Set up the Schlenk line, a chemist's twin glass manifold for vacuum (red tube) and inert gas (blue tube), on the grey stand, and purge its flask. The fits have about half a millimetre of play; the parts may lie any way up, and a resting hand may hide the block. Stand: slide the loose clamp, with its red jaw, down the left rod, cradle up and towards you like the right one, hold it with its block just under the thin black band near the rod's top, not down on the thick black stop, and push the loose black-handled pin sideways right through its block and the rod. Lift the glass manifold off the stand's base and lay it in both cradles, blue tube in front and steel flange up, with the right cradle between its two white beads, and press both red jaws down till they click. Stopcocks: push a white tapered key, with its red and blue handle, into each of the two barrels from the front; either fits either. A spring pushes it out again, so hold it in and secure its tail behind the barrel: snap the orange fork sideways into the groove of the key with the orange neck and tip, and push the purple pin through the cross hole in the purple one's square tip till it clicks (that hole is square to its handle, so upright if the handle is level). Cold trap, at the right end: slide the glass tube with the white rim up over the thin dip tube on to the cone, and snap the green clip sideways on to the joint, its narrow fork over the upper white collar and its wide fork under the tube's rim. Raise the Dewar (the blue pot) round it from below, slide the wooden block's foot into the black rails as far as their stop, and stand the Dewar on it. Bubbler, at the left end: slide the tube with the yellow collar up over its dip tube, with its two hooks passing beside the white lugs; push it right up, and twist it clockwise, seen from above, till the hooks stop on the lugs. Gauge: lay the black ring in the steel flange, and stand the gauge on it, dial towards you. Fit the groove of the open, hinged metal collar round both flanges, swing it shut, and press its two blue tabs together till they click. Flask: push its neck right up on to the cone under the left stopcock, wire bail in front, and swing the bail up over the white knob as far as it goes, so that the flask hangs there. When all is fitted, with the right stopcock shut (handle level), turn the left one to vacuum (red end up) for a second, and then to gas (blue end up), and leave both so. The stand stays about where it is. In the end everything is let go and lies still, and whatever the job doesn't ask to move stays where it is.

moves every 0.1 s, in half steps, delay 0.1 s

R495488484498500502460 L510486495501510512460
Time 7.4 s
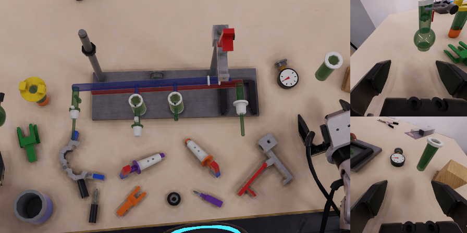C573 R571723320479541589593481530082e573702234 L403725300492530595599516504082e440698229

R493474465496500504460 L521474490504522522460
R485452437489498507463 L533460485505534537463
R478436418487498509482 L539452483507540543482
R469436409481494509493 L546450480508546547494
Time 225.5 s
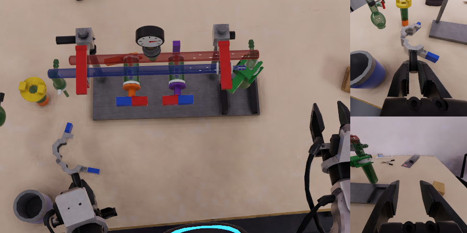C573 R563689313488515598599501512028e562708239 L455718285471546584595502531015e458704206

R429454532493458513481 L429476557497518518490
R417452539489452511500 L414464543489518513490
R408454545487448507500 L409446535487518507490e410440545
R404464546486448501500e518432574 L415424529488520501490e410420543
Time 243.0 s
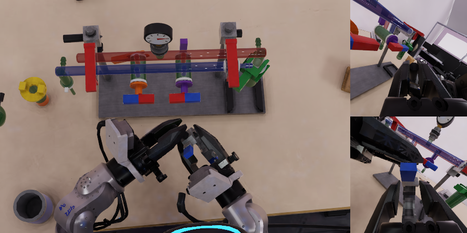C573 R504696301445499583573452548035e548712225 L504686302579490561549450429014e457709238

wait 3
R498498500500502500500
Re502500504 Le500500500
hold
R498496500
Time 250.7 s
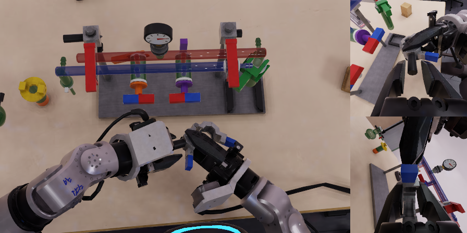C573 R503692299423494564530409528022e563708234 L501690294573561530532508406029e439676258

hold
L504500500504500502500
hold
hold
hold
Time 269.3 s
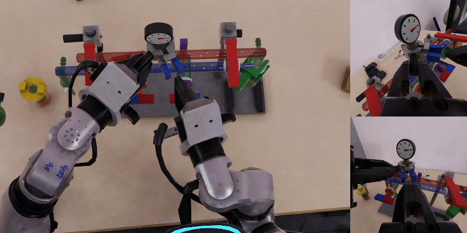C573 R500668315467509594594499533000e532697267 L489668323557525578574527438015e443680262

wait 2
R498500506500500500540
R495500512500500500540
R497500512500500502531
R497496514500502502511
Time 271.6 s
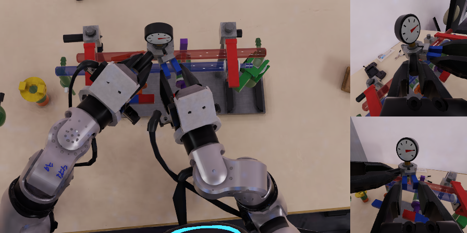C573 R497668319465510593594500535018e537695270 L489668323557525578574527438015e443680262

R500500500500504500483
R498502500500504500483
R496502500500502500483
hold
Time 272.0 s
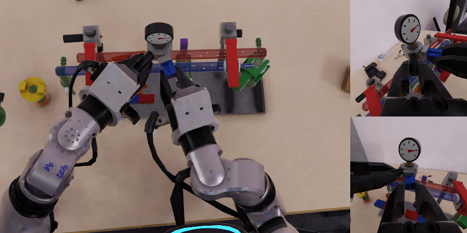C573 R497668319467510594594500534017e536695270 L489668323557525578574527438015e443680262

hold
hold
hold
R498502500500500500514 L498500500500500500514
R500500500500500500508 L500500500500500500509
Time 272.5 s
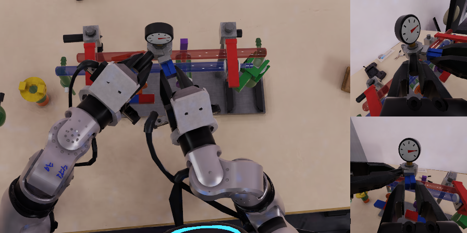C573 R497668319468509594595500533019e536695270 L490667323557524578573527438017e443680262

R500500500500500500505 L498500500500498500506
L492506503
L492506503
L494502504
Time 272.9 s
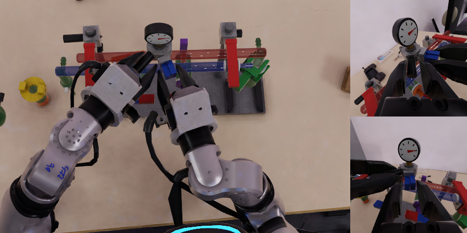C573 R497668320468509594595500532025e536695270 L490667323558524578573527437024e443680262

L494502502
L496502502
hold
hold
hold
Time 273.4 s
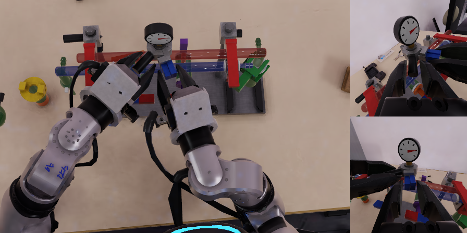C573 R497668320468509594595500532025e536696269 L490667323557524578574527438024e443679262

R505506482 L494484494
R511512467 L489468485
R518520449 L482450474
R523522442500498498500 L480444468
R548544456494490494500 L445472463499492484500
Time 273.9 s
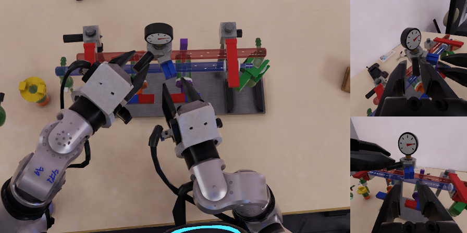C573 R499671314468510594595500532025e537699266 L487661320557524579574527439024e442678262

R570564476489482489500 L413506459497484468500
R585578497483478487500e650520458 L399524458499474464500
R580578502483474489500e661502441 L405516458507470466500e475560414
R579574512483474493500 L407532460506464472500e487564409
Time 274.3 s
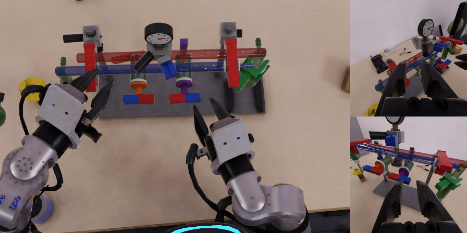C573 R513684310461521590591495541025e552704258 L472664314550519585585512448024e438684252

R580568522484476495500 L407542462506458474500
R582562535487480493500 L409548465507454483500
R579560540489482493500 L408558467505450490500
R580564549489482493500 L412564471502450498500
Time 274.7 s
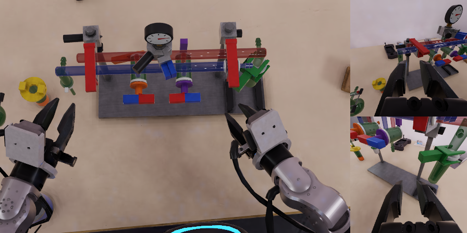C573 R528700313448536578582497557025e574698247 L454677306525513596597497476024e440697234

R586572553487482489500 L422566472502452502500
R588578557485482487500 L439556479502462506500
R587578561485482487500 L455548484499472508500
R585576561487484487500 L473534490499482508500e513502463
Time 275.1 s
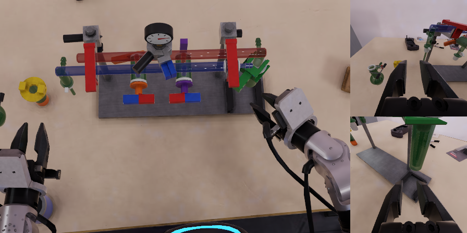C573 R541712323441545567574499567025e577693250 L441688302498514599600497502024e446703222

R584576559485486485500 L483530491498488506500e509500469
R557572541489490487500 L494518496498494504500
R530572524489494491500 L500508498
R509556507494498494500 L504508498
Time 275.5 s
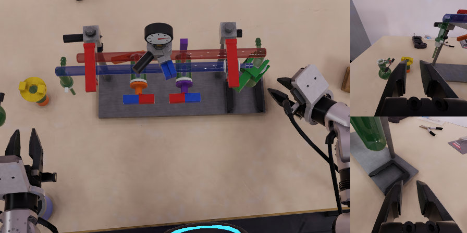C573 R548723332438551559569500572025e573690259 L438691301492514599600499508024e448704219

R504536502 L506506498
R500520500 L506506498
R500512502 L506506498
R500508498 L506504498
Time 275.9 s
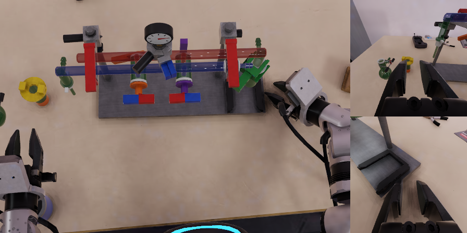C573 R548729332439554559569499572025e570692262 L438691301492514599600500508024e448704219

R498504498 L504502500
hold
hold
hold
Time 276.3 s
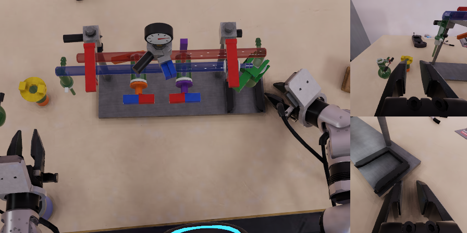C573 R548730332440554559569499572025e570692262 L438692301492515599600500508024e448704218

hold
R494498498500498502475
R490498497500500502475
R494498500500502500489
R496496502
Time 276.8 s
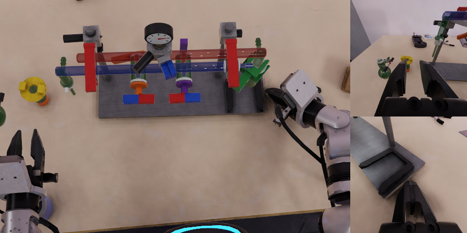C573 R546730331438554557568500573000e570692262 L438692301492515599600500508024e448704218

R494496504
R492496501
R488494501
R484494499
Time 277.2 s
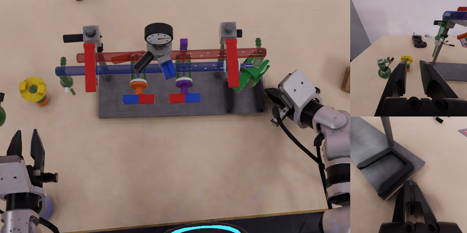C573 R546731332441555559570499572000e570693261 L438692301492515599600500508024e448704218

R480494498
R476494498502498502500
R476492498
R476492498502496504500
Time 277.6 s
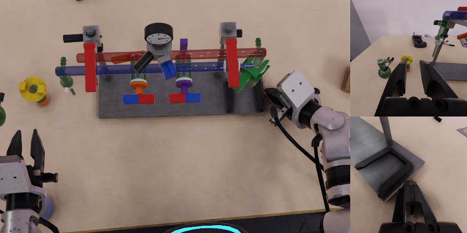C573 R546731332443556560571497570000e570693260 L438692301492515599600500508024e448704218

R476492498502494506500
R476492496501494508500
R476492496501494508500
R476492498501494508500
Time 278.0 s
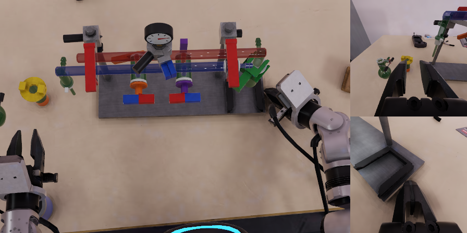C573 R546731332444556561572497570000e570693260 L438692301492515599600500508024e448704218

R476492498502494506500
R476492496501494508500
R476492496501492508500
R476492496499492508500
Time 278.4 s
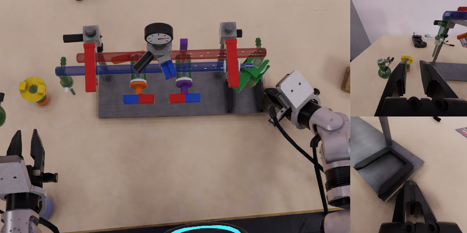C573 R546731332444556561572496569000e570693260 L438692301492515599600500508024e448704218

R476492496499492508500
R476492496500494506500
R478492498500494506500
R472492496502492506500
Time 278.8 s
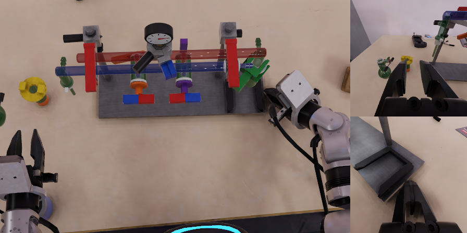C573 R546731332444557561572497569000e570693260 L438692301492515599600500508024e448704218

R468490495502492506500
R466488495502492506500
R462488495501492508500
R462486495501492508500
